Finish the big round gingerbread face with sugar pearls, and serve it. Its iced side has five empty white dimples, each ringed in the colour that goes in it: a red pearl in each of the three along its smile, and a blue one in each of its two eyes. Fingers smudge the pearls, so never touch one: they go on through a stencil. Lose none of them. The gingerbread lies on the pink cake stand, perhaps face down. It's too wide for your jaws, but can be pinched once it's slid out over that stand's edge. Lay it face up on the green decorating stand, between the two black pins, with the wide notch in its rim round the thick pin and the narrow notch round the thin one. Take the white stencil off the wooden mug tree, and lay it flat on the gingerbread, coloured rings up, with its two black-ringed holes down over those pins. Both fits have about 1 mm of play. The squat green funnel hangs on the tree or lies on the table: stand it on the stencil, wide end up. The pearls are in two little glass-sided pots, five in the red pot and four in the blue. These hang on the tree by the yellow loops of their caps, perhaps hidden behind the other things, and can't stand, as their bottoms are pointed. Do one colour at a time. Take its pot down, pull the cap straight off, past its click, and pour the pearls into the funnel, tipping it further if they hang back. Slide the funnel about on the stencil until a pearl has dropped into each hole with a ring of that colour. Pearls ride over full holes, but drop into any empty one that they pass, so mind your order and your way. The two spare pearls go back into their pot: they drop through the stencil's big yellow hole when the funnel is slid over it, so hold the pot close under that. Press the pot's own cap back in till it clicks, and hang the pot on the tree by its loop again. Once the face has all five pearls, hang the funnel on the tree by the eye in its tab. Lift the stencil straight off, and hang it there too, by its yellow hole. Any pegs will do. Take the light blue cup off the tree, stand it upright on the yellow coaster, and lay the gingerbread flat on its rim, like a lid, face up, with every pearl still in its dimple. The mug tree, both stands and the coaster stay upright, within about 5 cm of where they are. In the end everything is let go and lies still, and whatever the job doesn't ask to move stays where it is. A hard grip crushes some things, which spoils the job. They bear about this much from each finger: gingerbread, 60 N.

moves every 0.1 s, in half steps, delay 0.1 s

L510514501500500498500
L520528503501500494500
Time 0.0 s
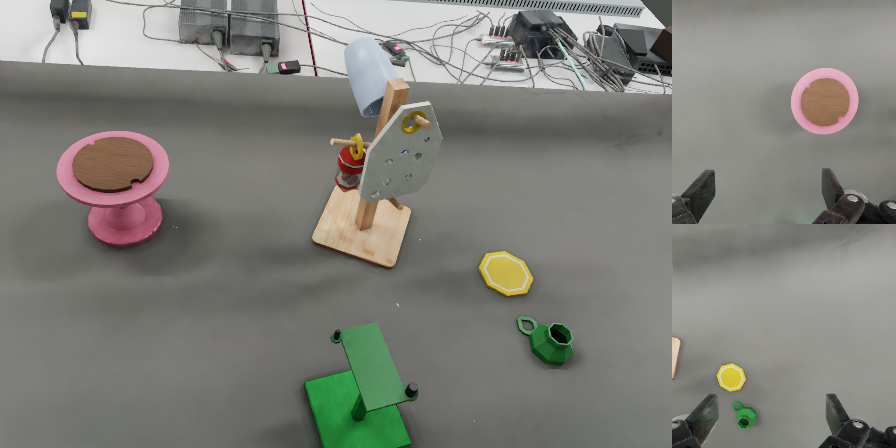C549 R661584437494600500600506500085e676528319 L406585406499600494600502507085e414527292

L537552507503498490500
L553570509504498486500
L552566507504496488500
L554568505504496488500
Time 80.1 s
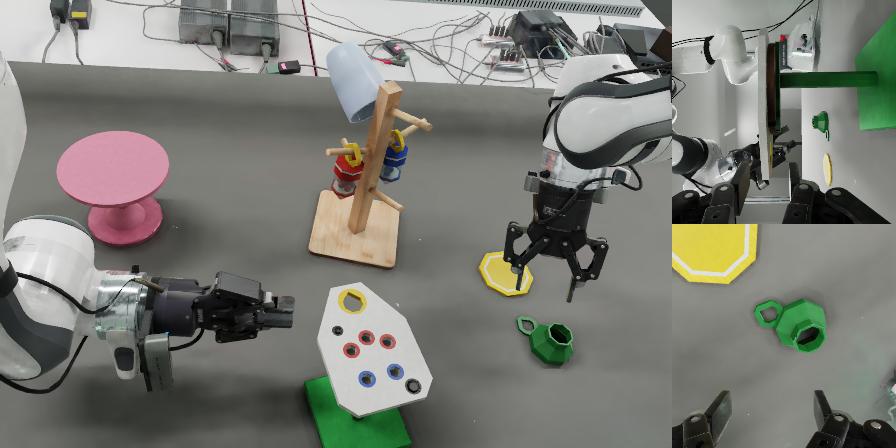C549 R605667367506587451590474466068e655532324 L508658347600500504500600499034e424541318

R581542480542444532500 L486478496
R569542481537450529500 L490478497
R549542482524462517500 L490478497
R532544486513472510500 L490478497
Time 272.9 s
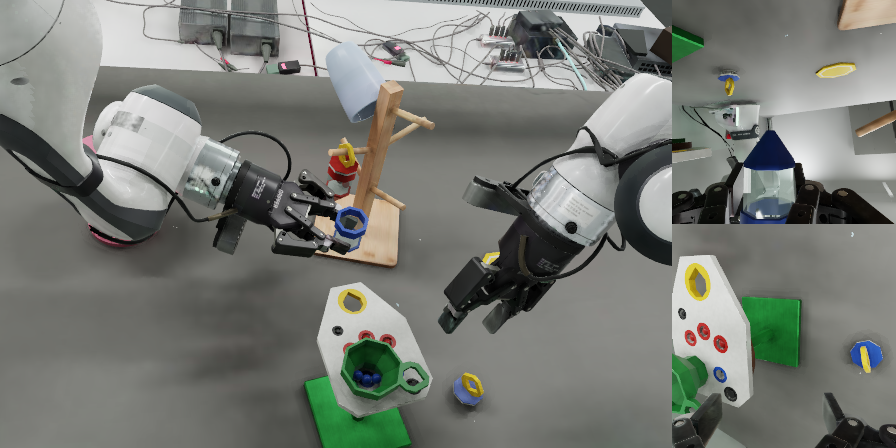C549 R560645336467591474584541536081e675527308 L526652376595526484518494598041e431542318

R430454479554436515500 L489612430490490501490
R429460475555436513500 L512590395490508499490
R427472468555436513500 L522558390492516499490
R426480466557436513500 L525534398494518497490
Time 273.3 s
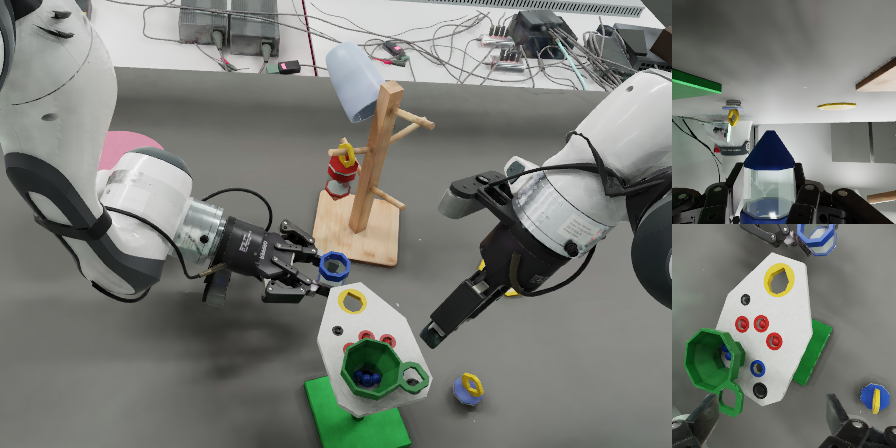C549 R551639331467593486564533569084e674527306 L524671368596526489511503599041e433548324

R424488464557436513500 L519508414498516498490
R422492462557438513500 L514490425502514498490
R424500466551444511500 L507476434504510499490
R427506470543450510500 L502466438506508499490
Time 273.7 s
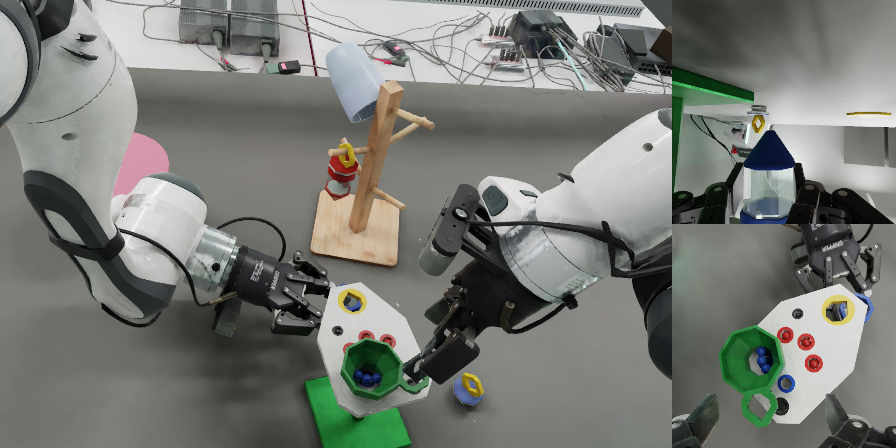C549 R542638324463593501538515591084e670527305 L529674358595525482517507598041e435551326

R435518486529466508500 L494466451506506499490
R444530499519478507500 L491468462506504501490
R457522506514486504500 L487470472506502501490
R467510508510490503500 L487474476506502501490
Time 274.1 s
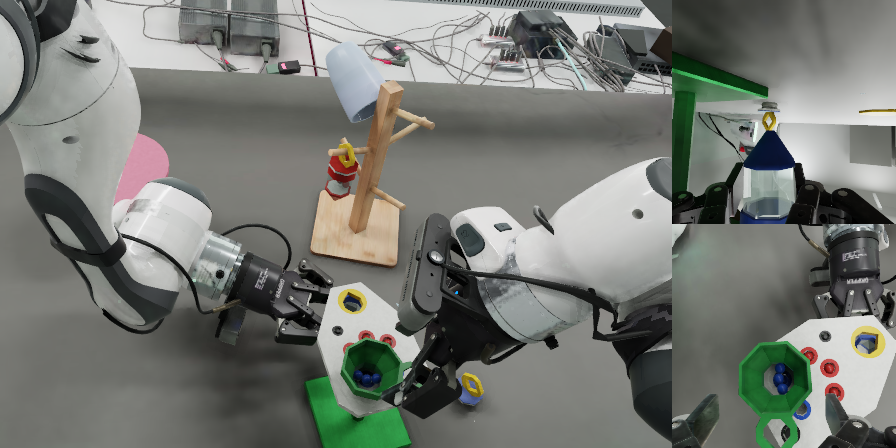C549 R536642321461592506524504597084e663527304 L531673354595524480519507598041e435550325

R475496507508492503500 L487476476506502501490
R479486505507492505500 L489478476506502501490
R481484506507492505500 L489478478506500501490
R483484504507492505500 L492482487
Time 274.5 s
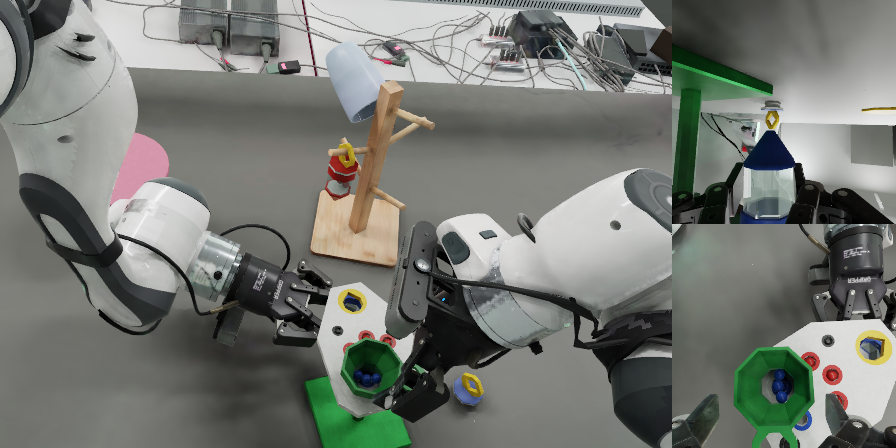C549 R534644321461592507523503597084e660528305 L530672352595524480519506598041e435548323

R487488504506494503500 L493488493
R492494503 L496494499
R496498503 L499500504
L501504504
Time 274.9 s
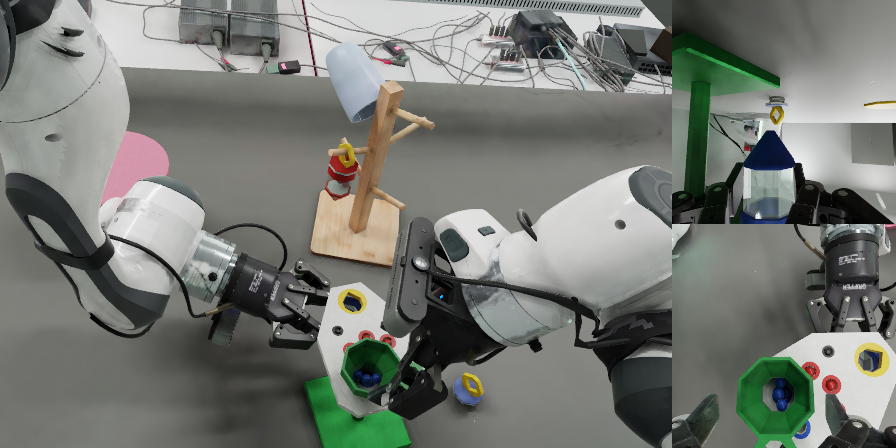C549 R532642322459591508520501598084e660528305 L529669351595525481519504598041e435545320

L503506504
L503506504
L504506503
L504506503
L504506503
L504506503
L504506503
L504506503
L503506504
L503506504
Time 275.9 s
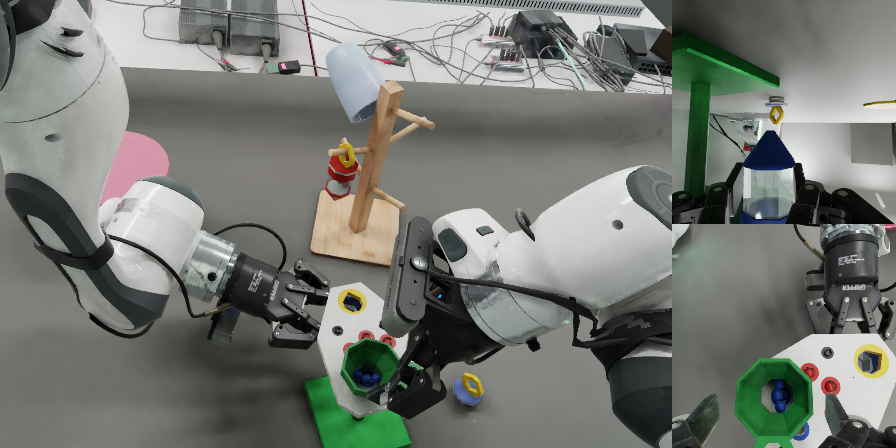C549 R532642322459591508520500598084e660528305 L529669351595525481519504598041e435545320

L503504504
hold
hold
hold
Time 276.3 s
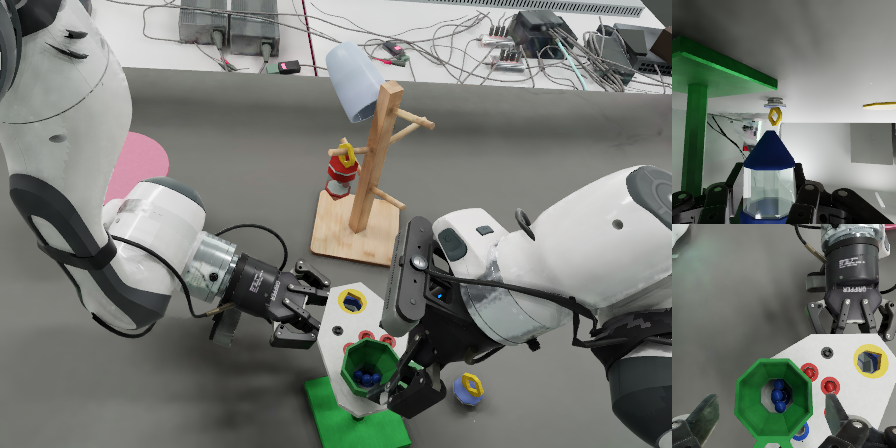C549 R532642322459591508520500598084e660528305 L529670351595525481519504598041e435546321

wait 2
L498496498
R500502500 L498496498
L498496498
R500504500 L498494498
R500504500 L498494498
R500504500500500502500 L499492496
R500504500 L499492496
R502506500 L499492496502502498490
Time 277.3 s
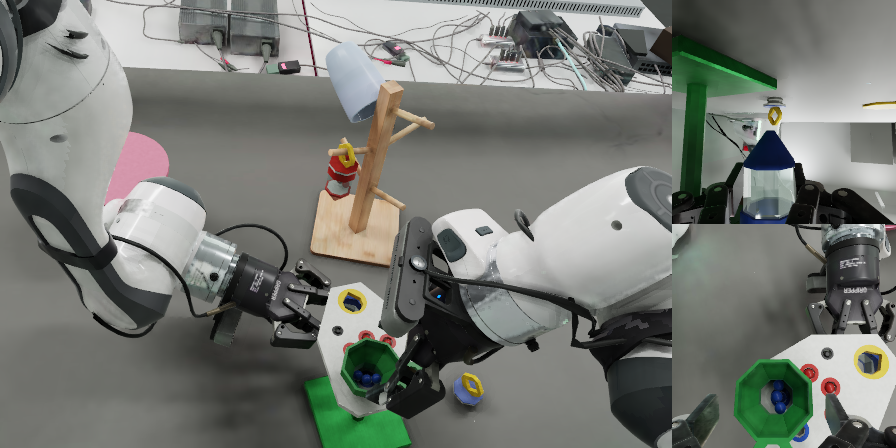C549 R532642322459591508520500598084e659528305 L529670351595525481519504598041e435546321

R504506499 L499490496
R504506499 L499490496
R504504499 L498492498
R504504499 L496492497
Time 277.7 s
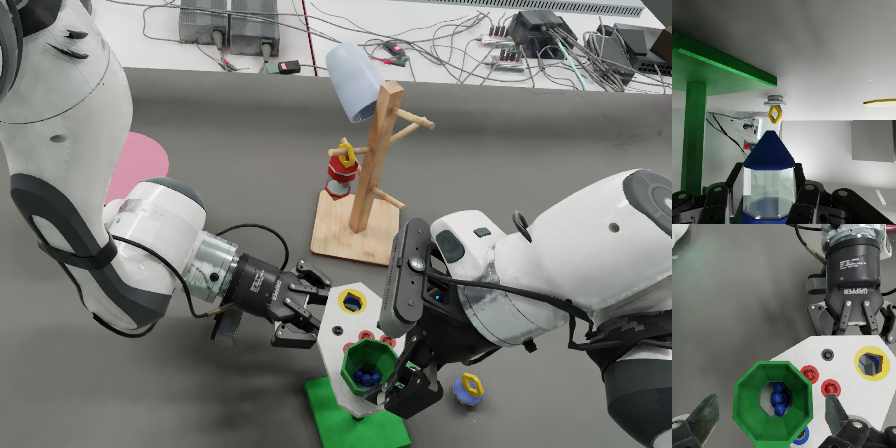C549 R531643322459591508520500598084e659528305 L530670351595524480519504598041e435546321

R504504499 L496492497
R504504499 L496490497
R504506499 L497490496
R504506499 L497488496
R502504498 L497488496
R502504500 L497488496
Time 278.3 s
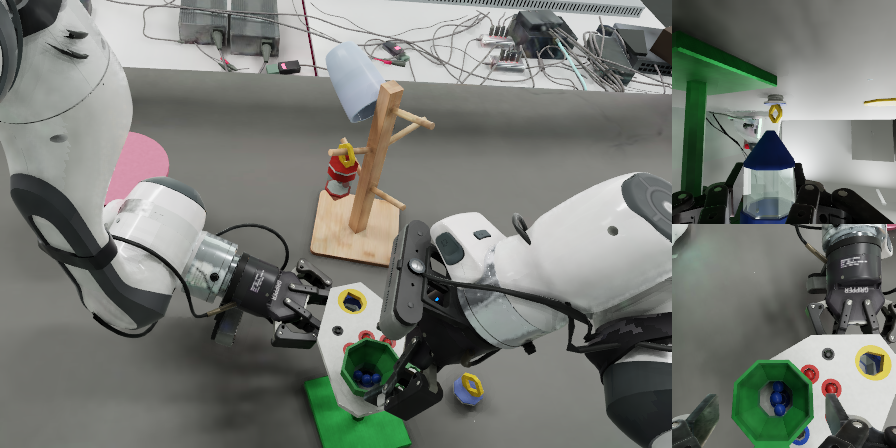C549 R531644322458591508520500598084e658528305 L530669351595524480519504598041e435546321

R500504500 L497488496
R500504500 L497488496
R500504500 L497490496
L495492493
R500504500 L495496491
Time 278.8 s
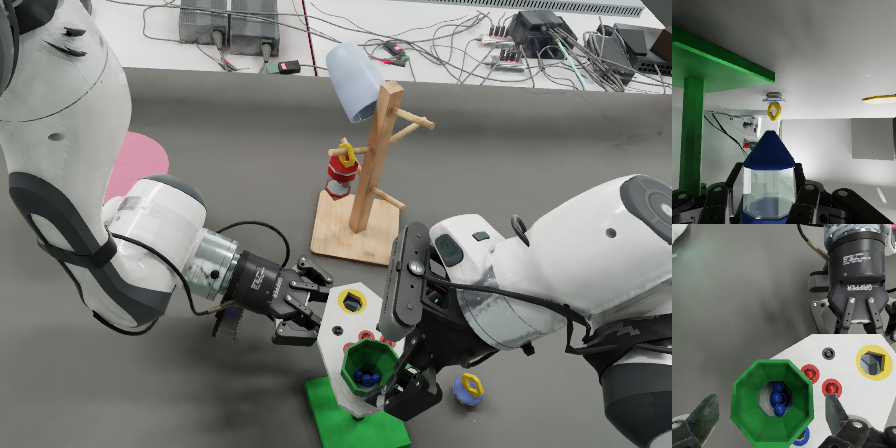C549 R531644322458591508520500598084e658528305 L530668351595524481519503598041e435546320

L495500493
L497502496
hold
hold
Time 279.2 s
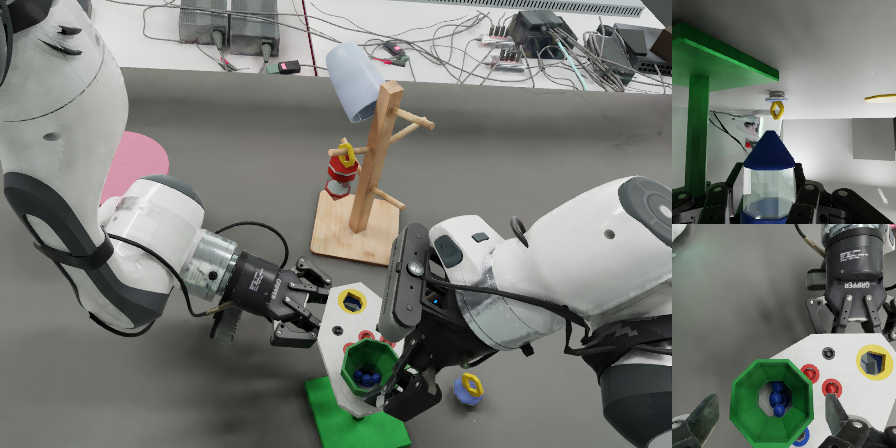C549 R532645322458591508520500598084e658528305 L529668350595524480520503598041e435545319

hold
R498502500
hold
R498504498
R498504498
R498504498
R496502497
R496502497
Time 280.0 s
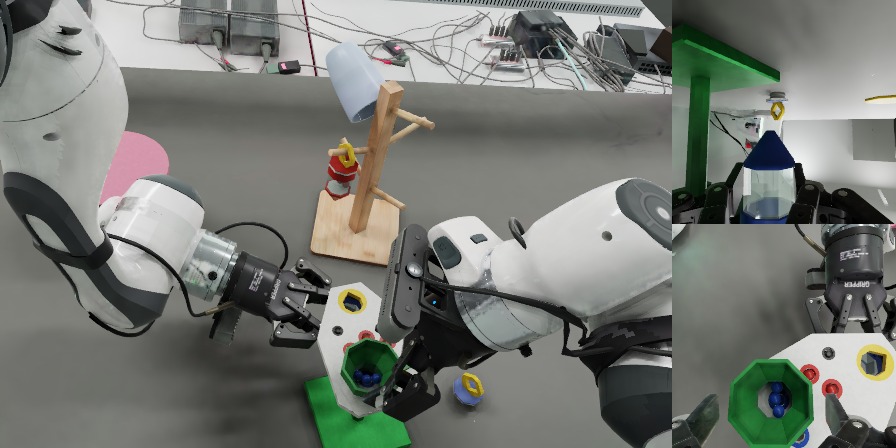C549 R531645322458591508520500598084e657529305 L529668350595524480520503598041e435545319

R496502497
R496502497
R496502499
R496502499
R496502499
R496502499
R494502499
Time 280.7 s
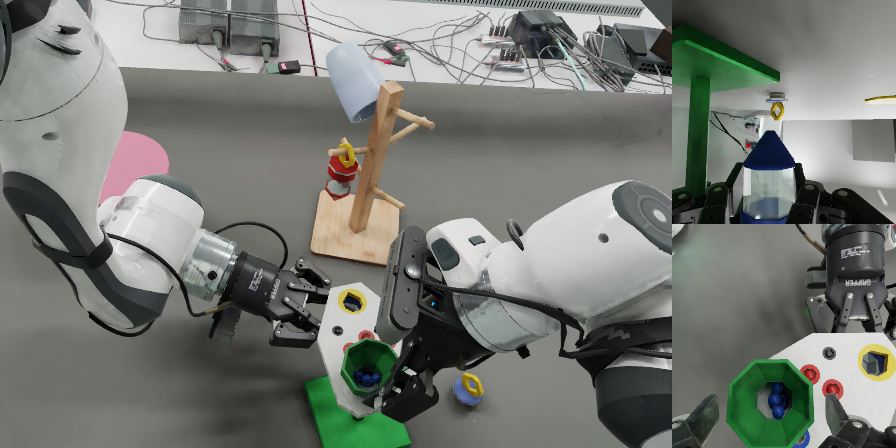C549 R531646322458591508520500598084e656529305 L529668350595524480520503598041e435545319

R494502499
R494502499
R494502499
R494500499
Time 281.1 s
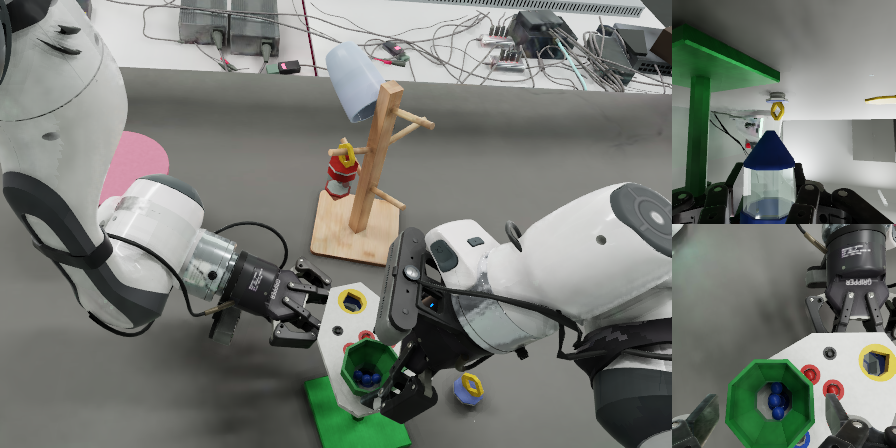C549 R531647322458591508520500598084e656529305 L529668350595524480520503598041e435545319

R494500499
R494500499
R494500499500500500460
R494500499500500500460
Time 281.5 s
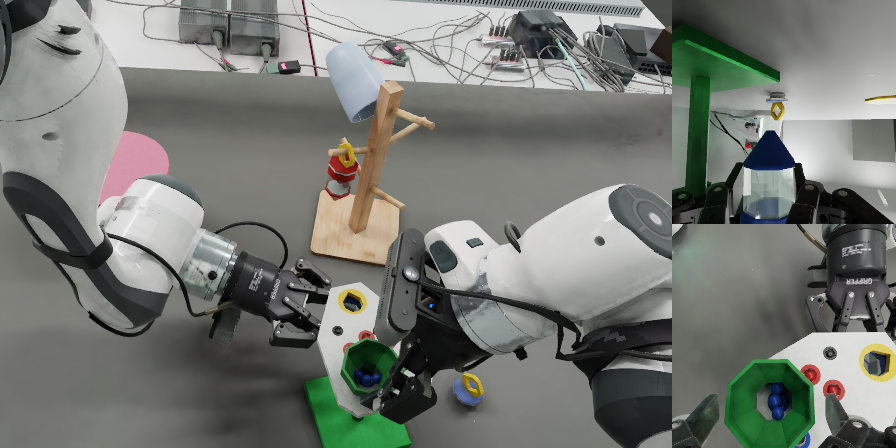C549 R531647323458591508520500598084e656529305 L529668350595524480520503598041e435545319

R494498499500500500460
R494498499500500500460
R496500499500500500460
R496500497500500500460
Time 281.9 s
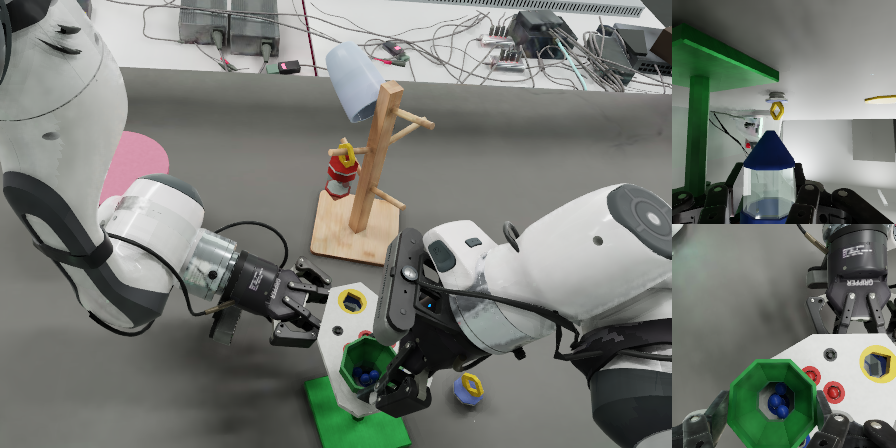C549 R531647323458590508520500598068e655529305 L529668350595524480520503598041e435545319

R498500498500500500460
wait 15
R504498501
R504498503
R506498503
R508498503
R510498503
R510498503
R512498504
R514498504
R515498506
R515498506
R517498506
R519498507
R521498507
R521498507
R523498507
R525498507
R527498508
R527498508
R529498508
R531498508
R531498508
R531498508
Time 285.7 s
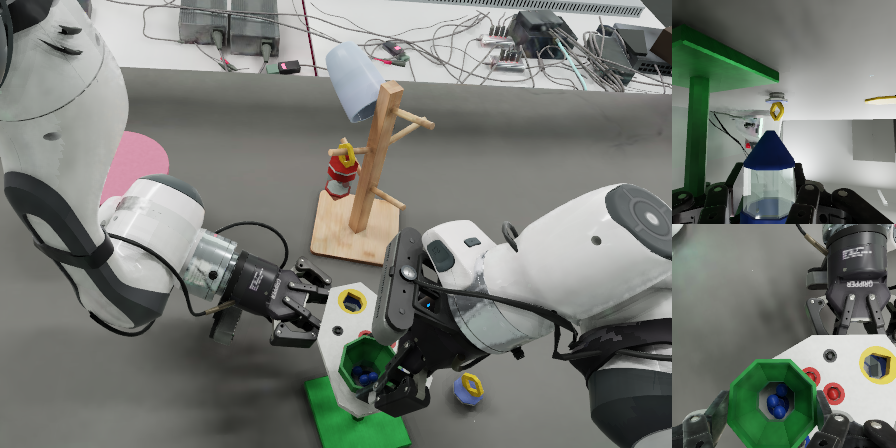C549 R530647323458590508520500598068e655529305 L529668350595524480520503598041e435545320

R531498508
R531498508
R531498508
R533498508
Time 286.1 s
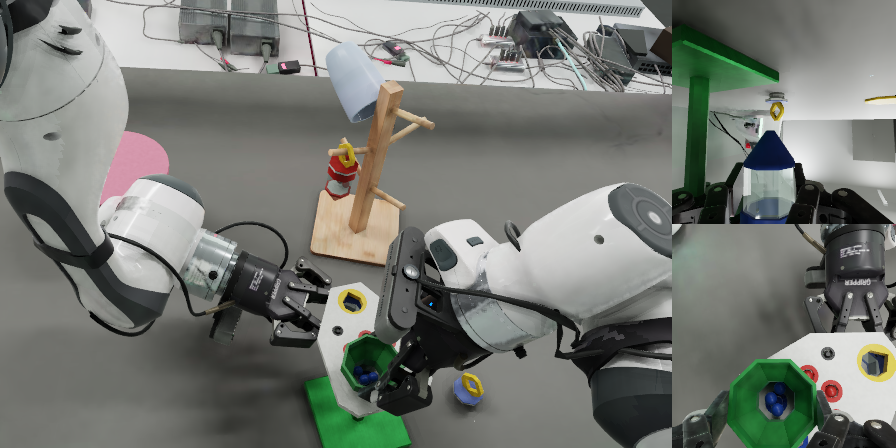C549 R531647323458590508521501598068e656529305 L529668350595524480520503598041e435545320

R533496508
R533496508
R533496506
R531496506
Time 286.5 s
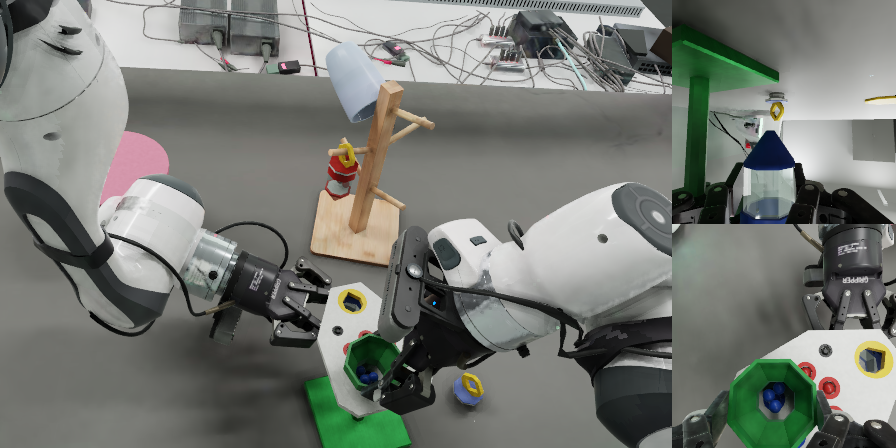C549 R532647323458590508521501598068e656529305 L529668350595524480520503598041e435545320

R531496506
R531496508
R531496508
R531496508
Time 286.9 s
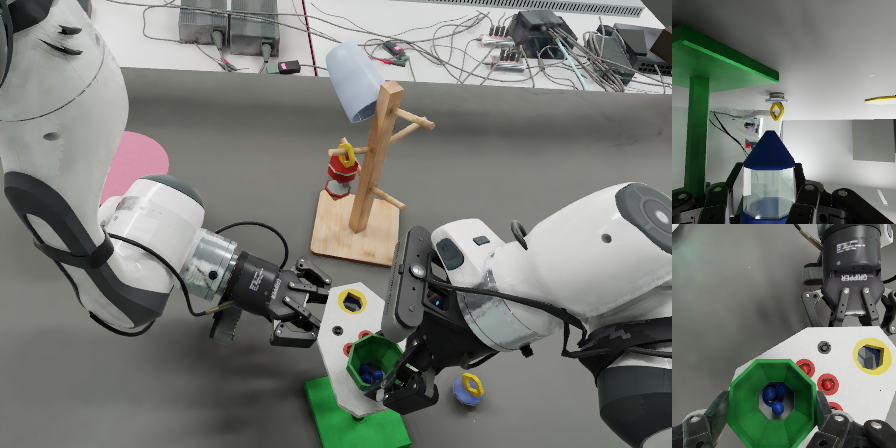C549 R533647324458591508521501598068e657529305 L529668350595524480520503598041e435545320

R531496508
R531496508
R531496508
R531496508
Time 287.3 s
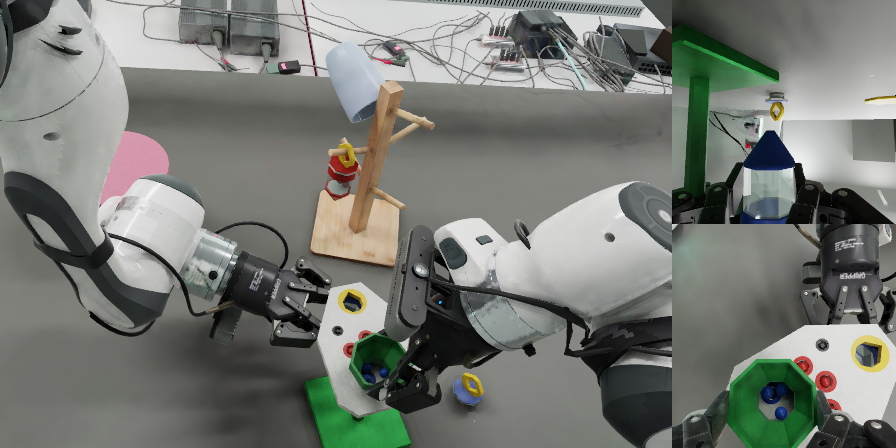C549 R534647324458591508521500598068e657529305 L529668350595524480520503598041e435545320

R531496508
R529496508
R529496508
R531496508
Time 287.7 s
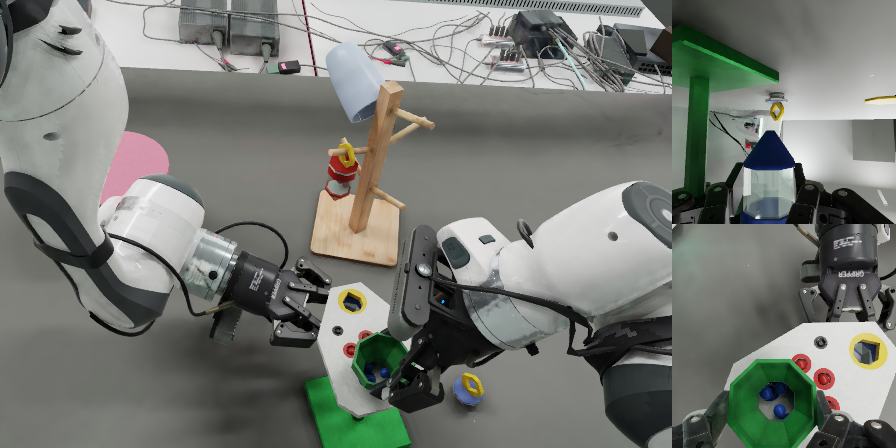C549 R534647324458591508521500598068e658528305 L529668350595524480520503598041e435545320

R531496508
R529496508
R525496507
R521496507
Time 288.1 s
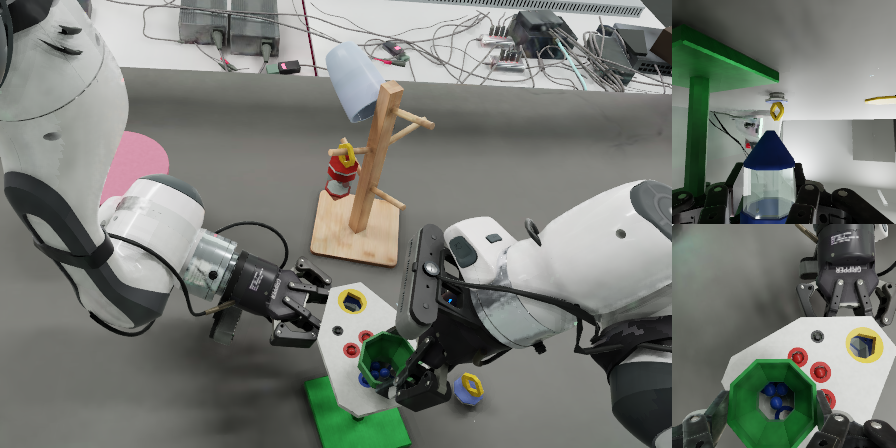C549 R536647325459591508521501598068e660528305 L529668350595524480520503598041e435545320

R517496506
R515496506
R515496506
R515496506
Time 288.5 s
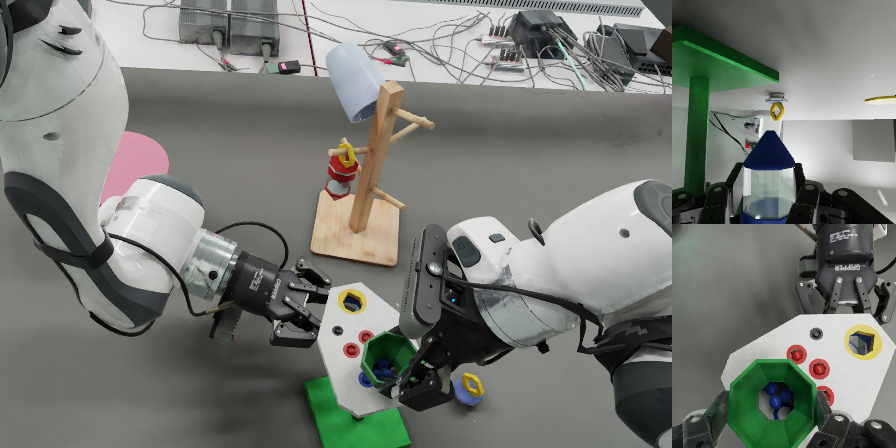C549 R537647325459591508520501598068e660528305 L529668350595524480520503598041e435545320

R513496506
R510496503
R504496501
hold
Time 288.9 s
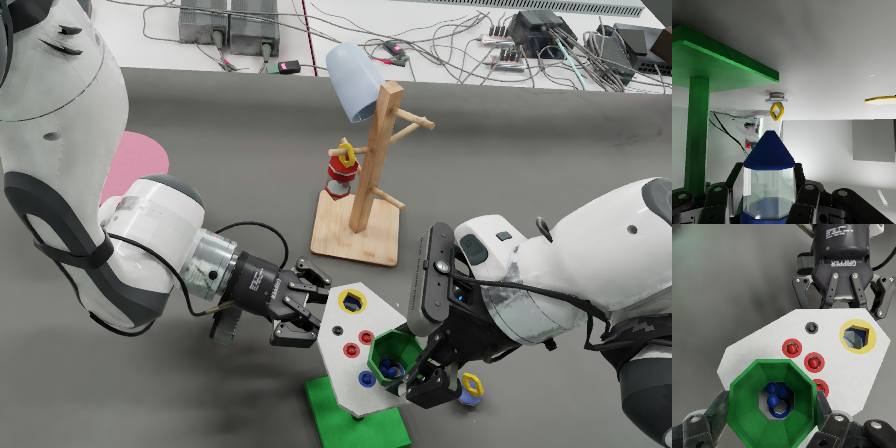C549 R539647325459591508520500598068e662528305 L529668350595524480520503598041e435545320

R496498497
R496498499
R496500497
R496500497
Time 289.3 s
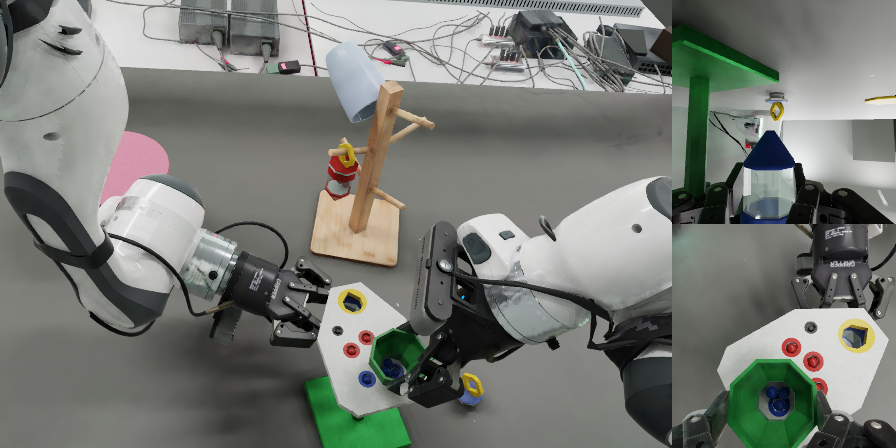C549 R539647326458590508520500598068e662528305 L529668350595524480520503598041e435545320

R496500497
R496500497
R496500499
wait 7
R498502500
R500504500
R502504500
R504504503
R506506503
R508506503
R508506501
R510506501
R512506502
R512506502
R514506502
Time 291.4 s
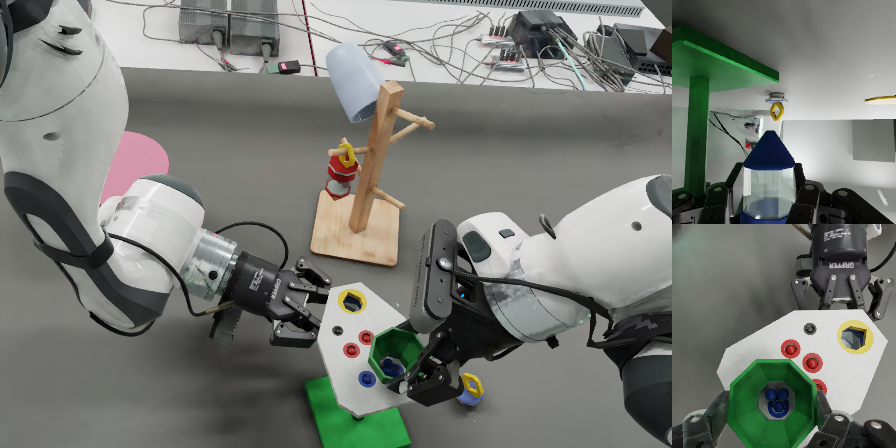C549 R539646326458590508520501598068e662528305 L529668350595524480520503598041e435545320

R516506502
R516506500
R518506500
R518504500
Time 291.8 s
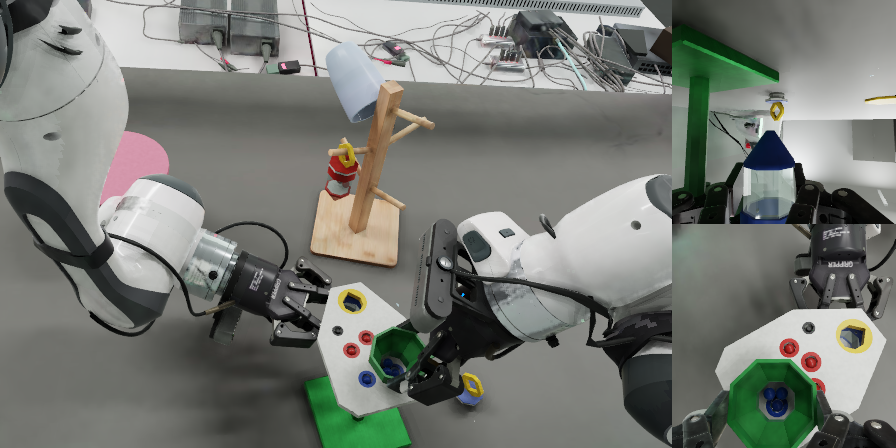C549 R539647326458590508520501598068e662528305 L529668350595524480520503598041e435545320

R518504500
R520502503
R520502503
R520500503
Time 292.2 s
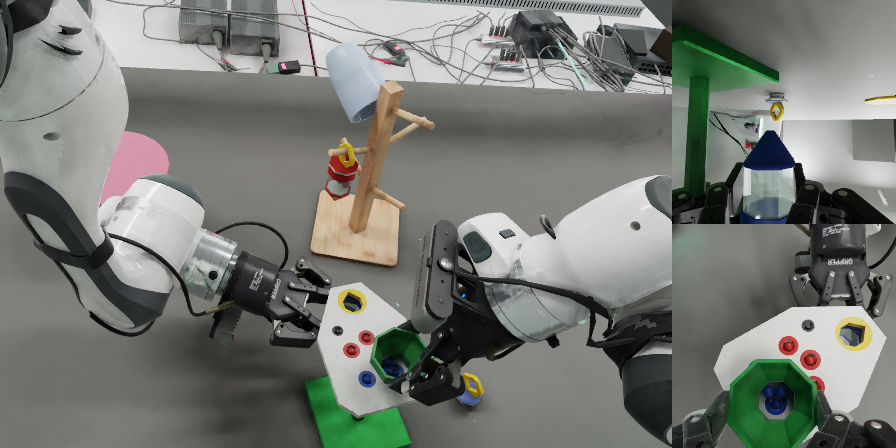C549 R540647326458591508520501598068e663528305 L529668350595524480520503598041e435545320

R522500501
R522500501
R524500501
R524500503
R524500505
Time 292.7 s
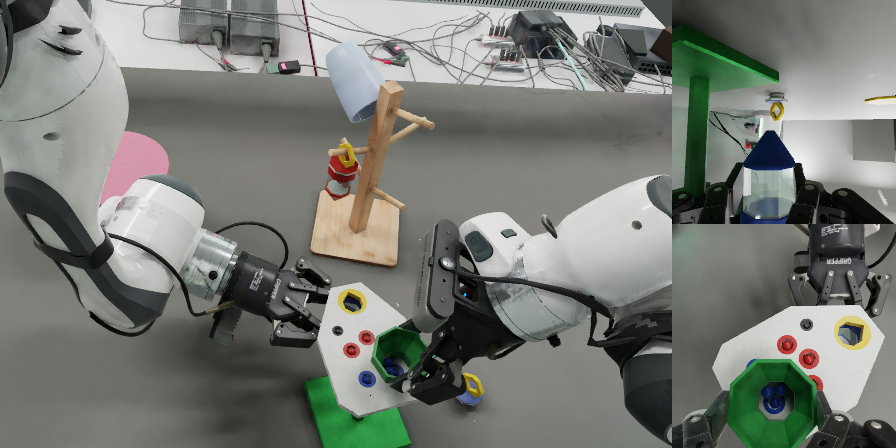C549 R540647327458591508520501598068e663527305 L529668350595524480520503598041e435545320

R522500505
R520500505
R519500507
R517500506
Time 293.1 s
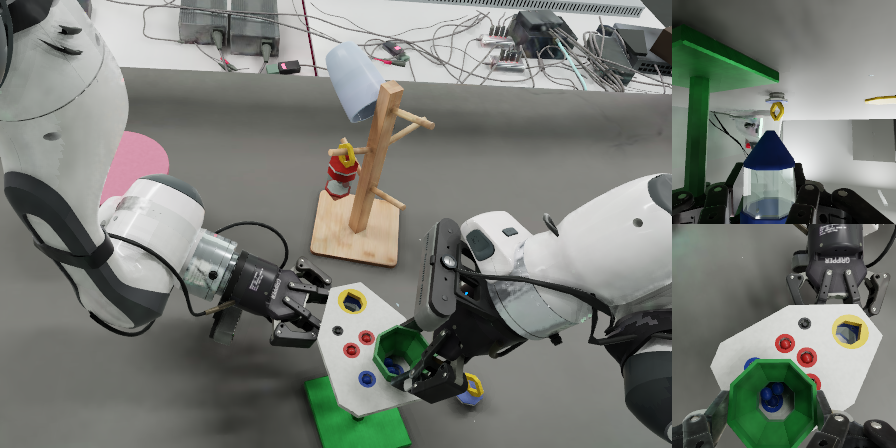C549 R541647327458591508520501598068e663527305 L529668350595524480520503598041e435545320

R517500506
R515500508
R515500508
R513500508
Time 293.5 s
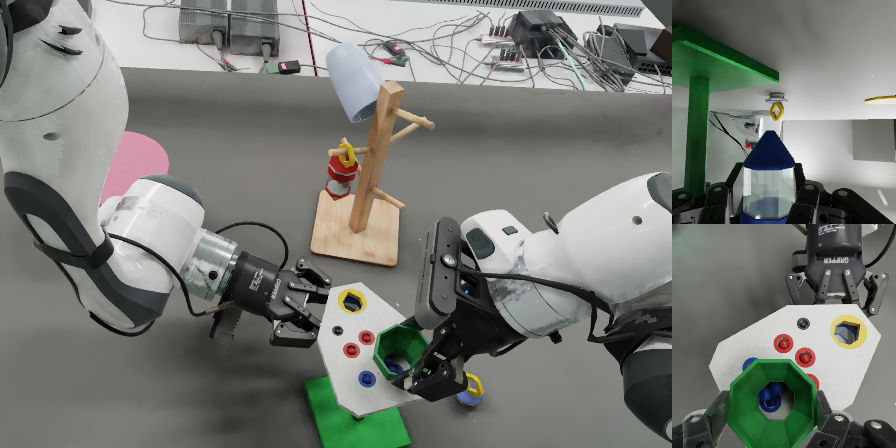C549 R541647328458591508520501598068e663527305 L529668350595524480520503598041e435545320

R513500508
R511500508
R511500508
R509500509
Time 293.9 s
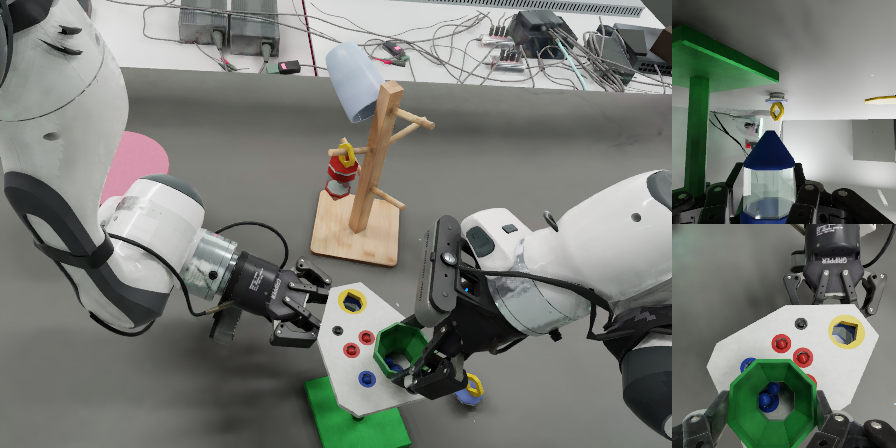C549 R541647328458591508520501598068e663527305 L529668350595524480520503598041e435545320

R509500509
R507500509
R507500509
R505500509
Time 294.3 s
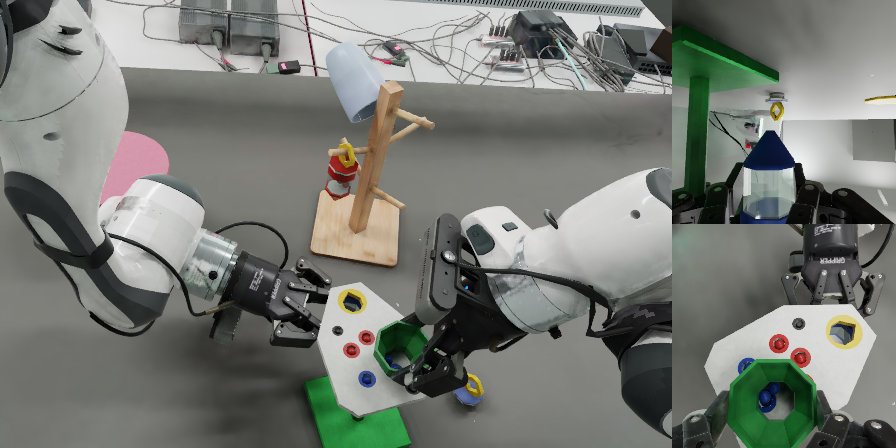C549 R541647329458591508520501598068e663527305 L529668350595524480520503598041e435545320

R505500509
R503500508
R503500508
R503500506
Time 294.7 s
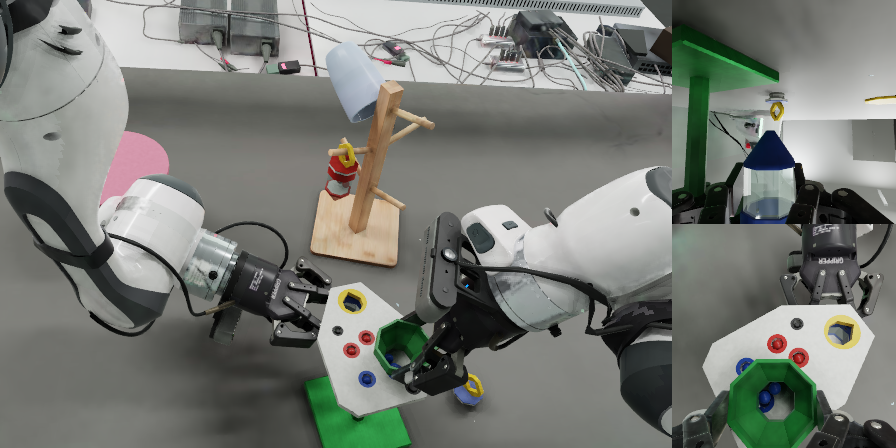C549 R541647329458591508520501598068e663527305 L529668350595524480520503598041e435545320

R503500506
R503500506
R501500504
hold
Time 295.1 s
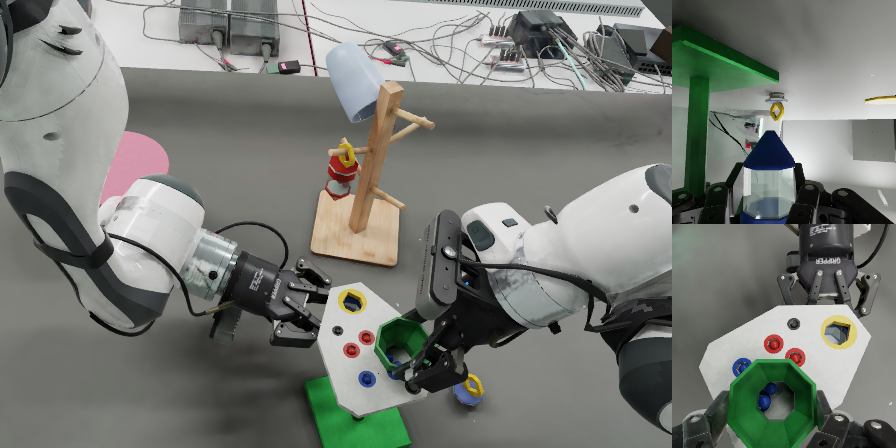C549 R541647330458591508520500598068e663527306 L529668350595524480520503598040e435545320

R501500496
R501500494
R501500494
R501500496
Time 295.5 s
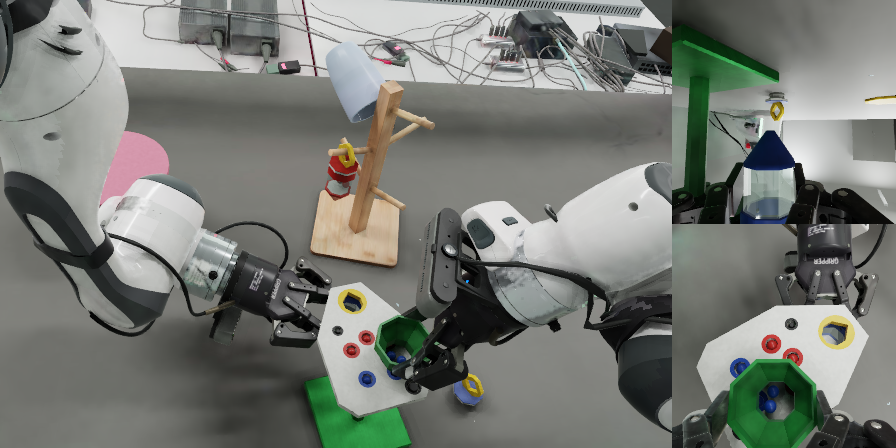C549 R541647331458590508520500598068e663527306 L529668350595524480520503598040e435545320

hold
hold
hold
hold
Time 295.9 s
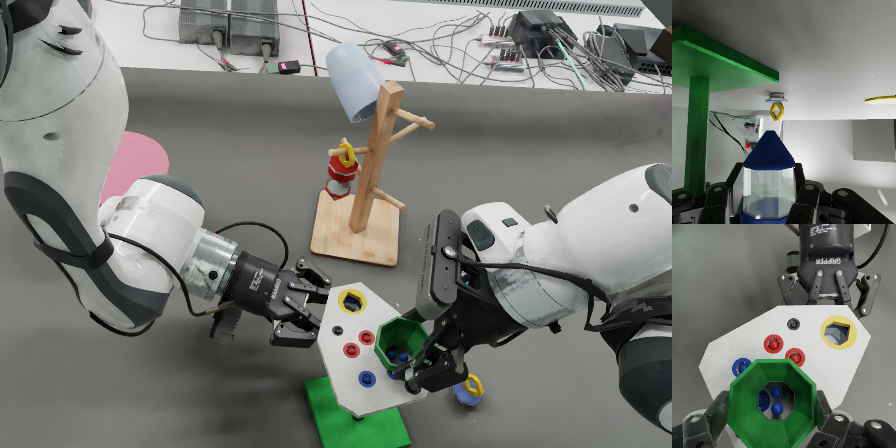C549 R541647330458590508520500598068e663527306 L529668350595524480520503598040e435545320

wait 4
R500500502
R497500504
R497500504
R497500506
R495500505
R495500505
R493498505
R491498505
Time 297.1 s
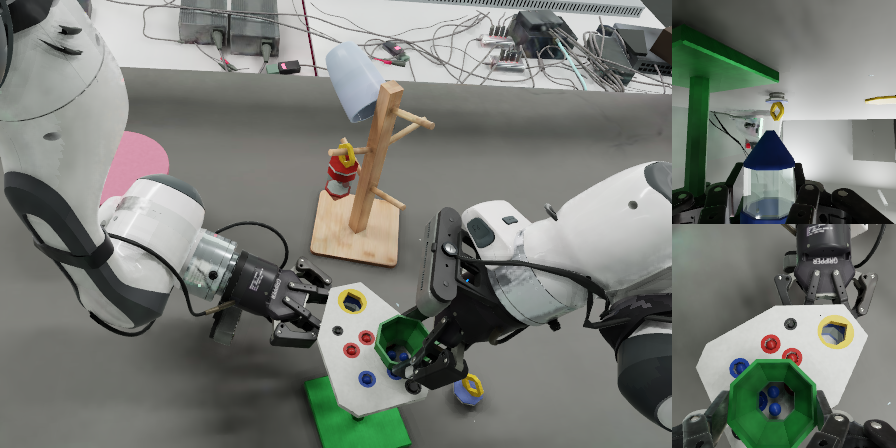C549 R541647331458590508521501598068e663527306 L529668350595524480520503598040e435545320

R491500507
R491500507
R489500507
R489500507
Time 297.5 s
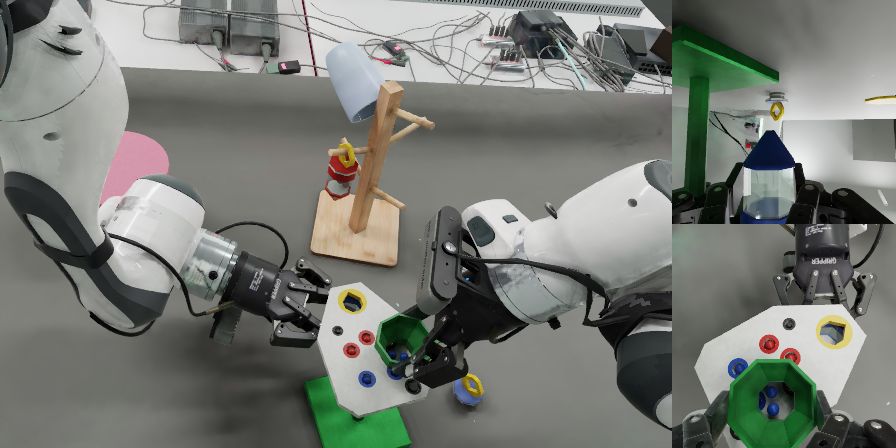C549 R541647331458590508521501598068e663527306 L529668350595524480520503598040e435545320

R487500508
R487500508
R485500508
R485500508
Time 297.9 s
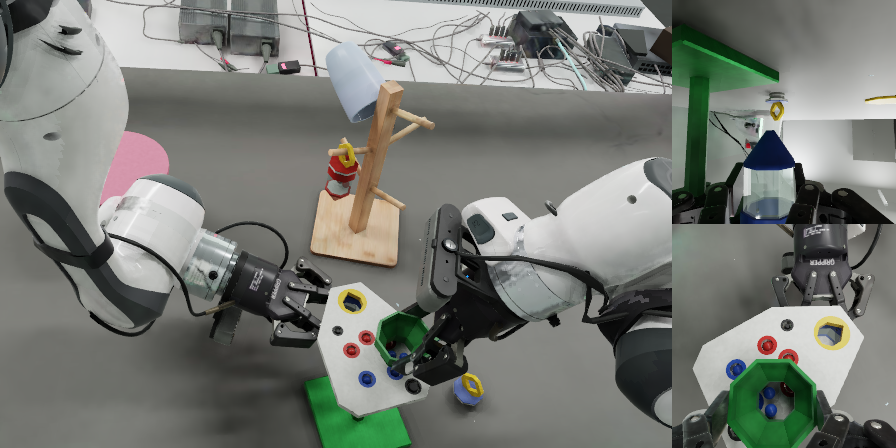C549 R541647332458590508521501598068e663527306 L529668350595524480520503598040e435545320

R485502508
R485504508
R485504508
R485506508
